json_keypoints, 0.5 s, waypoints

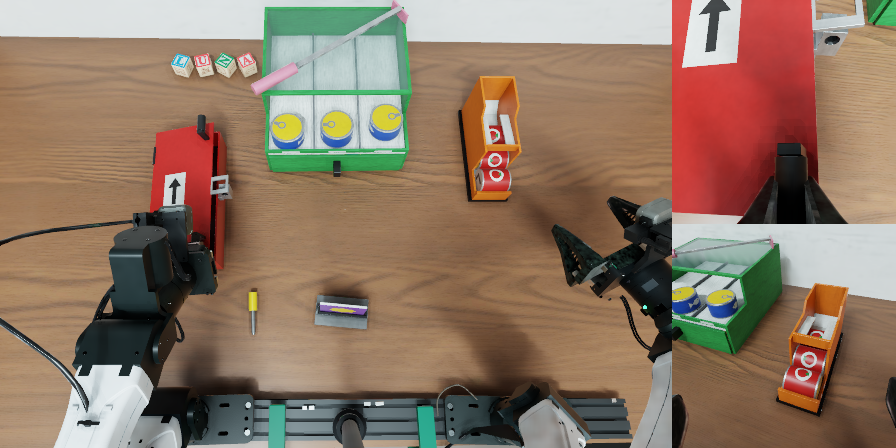R 268 -317 236, 86 42 -28, 44 -90 1, 94. L 255 246 112, 66 -3 -75, 6 -99 9, 14. Camera 72 39 785, 32 -2 -95, 0 -100 3
{"right": {"points": [164.7, -367.1, 269.3, 243.6, -265.8, 235.6, 293.4, -368.1, 236.4]}, "left": {"points": [176.8, 249.4, 202.4, 256.5, 229.4, 113.3, 254.4, 262.7, 110.3]}}

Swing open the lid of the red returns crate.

{"right": {"points": [164.7, -367.0, 269.4, 243.8, -265.9, 235.6, 293.2, -367.9, 236.5]}, "left": {"points": [173.0, 351.6, 259.2, 257.6, 308.9, 184.9, 256.8, 326.9, 176.3]}}
